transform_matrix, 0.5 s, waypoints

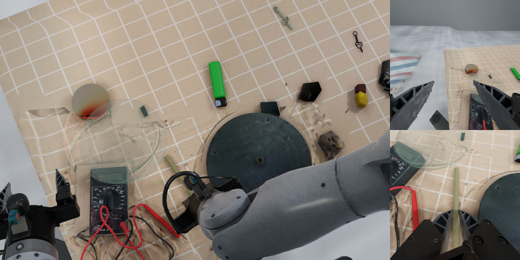R 250 -56 14, 41 8 -91, 17 -98 0, 10. L 358 184 173, 81 -13 -57, -15 -99 2, 78. Camera 104 11 1052, 25 -12 -96, -42 -91 0
right matrix: 0.894 0.175 0.413 0.250 0.158 -0.985 0.075 -0.056 0.420 -0.002 -0.908 0.014; gripper: 0.010
left matrix: 0.570 -0.148 0.808 0.358 -0.066 -0.989 -0.135 0.184 0.819 0.024 -0.573 0.173; gripper: 0.078

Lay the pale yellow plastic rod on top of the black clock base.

right matrix: 0.903 0.096 0.418 0.251 0.086 -0.995 0.042 -0.060 0.420 -0.002 -0.907 0.017; gripper: 0.000
